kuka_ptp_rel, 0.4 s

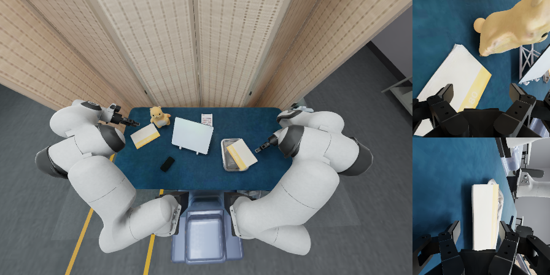R joints -19 43 -15 -106 31 85 52, 377 -377 52, -44 78 -45, -22 39 89, 60. L joints 26 47 19 -81 -44 90 25, 550 528 115, 0 -69 -73, -22 -71 67, 85. Camera 140 -15 884, 38 2 -93, 2 -100 -1

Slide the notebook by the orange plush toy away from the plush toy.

R: PTP_REL {A1 0.00, A2 0.06, A3 -0.05, A4 0.05, A5 0.00, A6 0.00, A7 0.00}
L: PTP_REL {A1 -1.28, A2 -1.64, A3 0.22, A4 -5.86, A5 -9.24, A6 10.55, A7 -12.98}
